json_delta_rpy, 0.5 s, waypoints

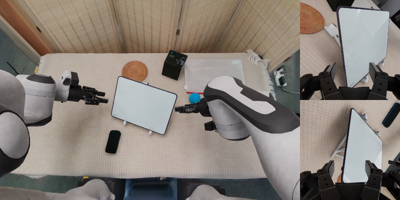R 378 -130 182, 21 62 -75, -38 76 52, 56. L 433 237 140, 11 -81 -57, -71 -47 52, 59. Camera 134 -11 867, 37 3 -93, 4 -100 -2

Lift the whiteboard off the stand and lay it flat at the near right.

{"right": {"position": {"x": 3.4, "y": 10.4, "z": -20.6}, "rotation": {"roll": 3.4, "pitch": 1.4, "yaw": -6.4}}, "left": {"position": {"x": 13.6, "y": 1.2, "z": -17.9}, "rotation": {"roll": -6.5, "pitch": 1.2, "yaw": 4.1}}}
